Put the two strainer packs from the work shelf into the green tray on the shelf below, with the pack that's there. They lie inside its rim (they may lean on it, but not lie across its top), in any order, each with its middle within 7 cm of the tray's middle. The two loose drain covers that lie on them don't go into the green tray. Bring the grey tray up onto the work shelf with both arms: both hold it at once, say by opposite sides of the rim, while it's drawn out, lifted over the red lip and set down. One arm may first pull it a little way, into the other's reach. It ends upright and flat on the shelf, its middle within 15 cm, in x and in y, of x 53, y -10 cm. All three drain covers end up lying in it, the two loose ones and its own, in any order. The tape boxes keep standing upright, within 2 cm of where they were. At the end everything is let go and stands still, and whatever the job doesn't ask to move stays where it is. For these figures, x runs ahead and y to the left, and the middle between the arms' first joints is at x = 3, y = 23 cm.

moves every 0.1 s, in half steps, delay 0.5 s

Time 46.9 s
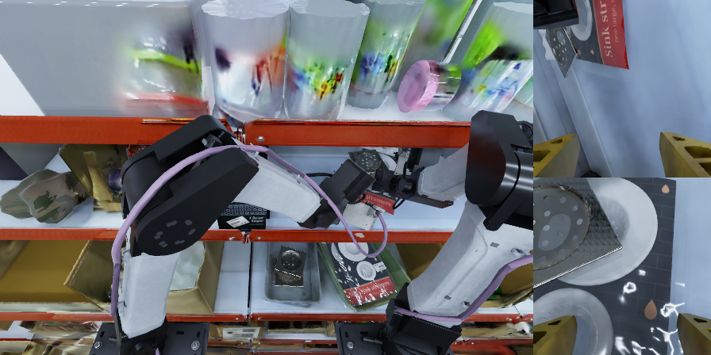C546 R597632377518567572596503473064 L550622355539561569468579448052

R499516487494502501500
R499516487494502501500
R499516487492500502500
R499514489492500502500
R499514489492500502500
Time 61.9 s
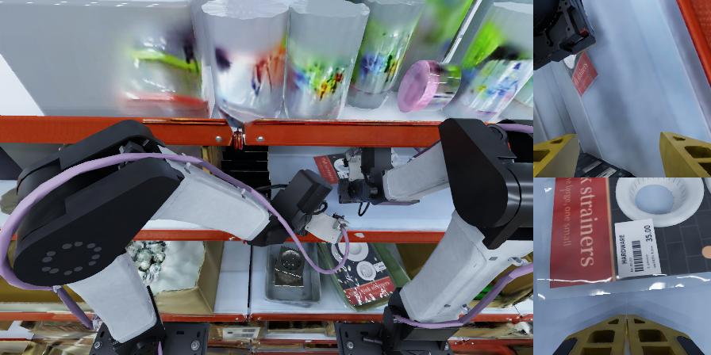C546 R562636373494575566600502507000 L531621346542561567467579449052

R521530402459506497500
R520526409461506496500
R523522415465506496500
R523520426470506496500
R524518436474506496500
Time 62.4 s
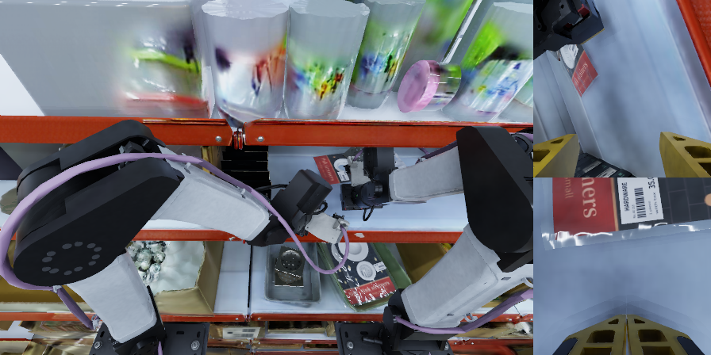C546 R562636364494582557600503507000 L531621346542561567467579449052

R521516449479506497500
R520516453480506496500
R519516456482506495500
R518516459483506497500
R519516460485506496500
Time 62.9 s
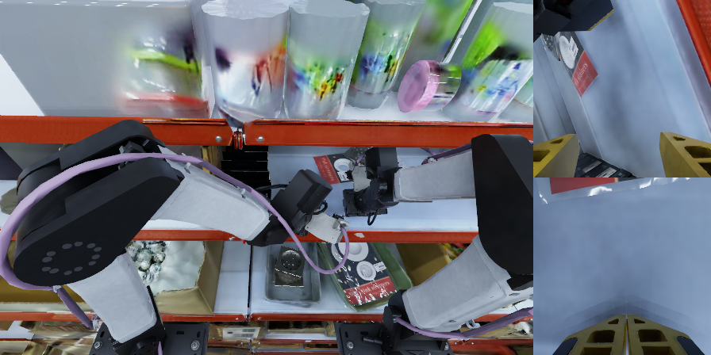C546 R563636357494588548600503507000 L531621346542561567467579449052

R519516460485506496500
R519516460485506496500
R519516460485506496500
R519516460485506496500
R519516460485506496500
